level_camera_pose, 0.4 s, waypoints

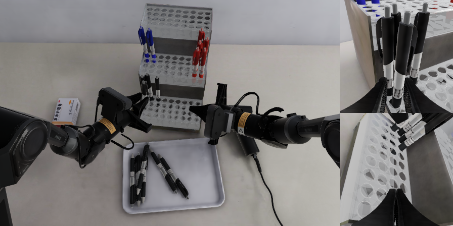R 59 643 408, -78 38 49, 14 -66 74, 0. L -90 625 430, 55 26 79, 82 1 -57, 18. Camera 718, -1 85 52, 100 2 0
R515661352422538549514434574000 L477656357555526579582501443018

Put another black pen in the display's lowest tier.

R515663351422541548513436576000 L473656353555526579582500443017
